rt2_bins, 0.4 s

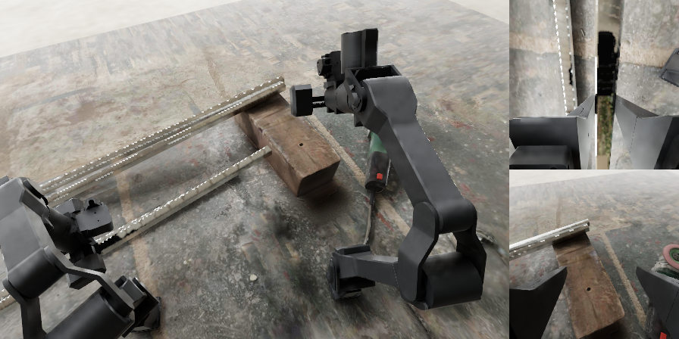R 352 -229 282, 77 -1 -64, 0 -100 1, 86. L 133 324 95, 4 -8 -100, -91 -42 0, 18. Camera -118 3 709, 56 -9 -82, -14 -99 1

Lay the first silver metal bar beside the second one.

0 128 128 128 128 128 128 0 111 174 92 140 134 128 255
